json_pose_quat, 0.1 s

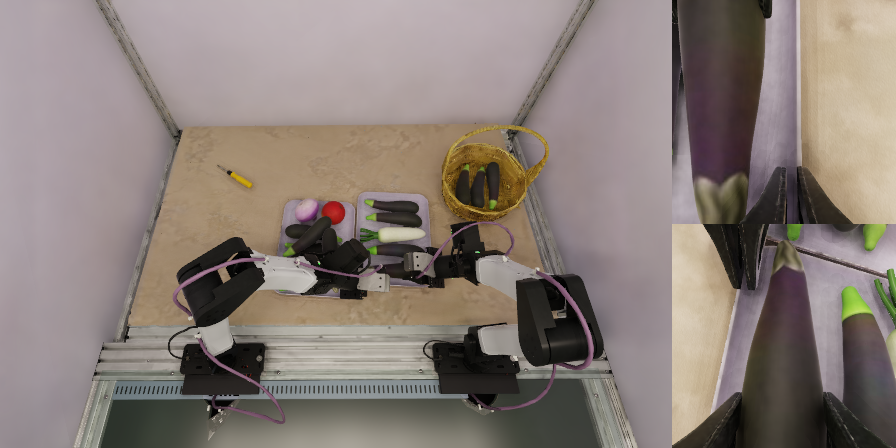R 217 -158 45, 19 74 -65, 96 1 29, 40. L 193 -59 21, 18 -59 -79, -96 6 -27, 9. Camera -158 18 954, 49 1 -87, 0 -100 -1
{"right": {"position": [0.217, -0.158, 0.045], "rotation": [0.188, -0.597, -0.684, -0.374], "gripper": 0.040}, "left": {"position": [0.193, -0.059, 0.021], "rotation": [0.130, 0.615, -0.717, 0.300], "gripper": 0.009}}

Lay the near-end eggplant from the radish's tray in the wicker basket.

{"right": {"position": [0.225, -0.190, 0.090], "rotation": [0.164, -0.718, -0.575, -0.356], "gripper": 0.000}, "left": {"position": [0.189, -0.053, 0.015], "rotation": [0.133, 0.619, -0.722, 0.281], "gripper": 0.003}}
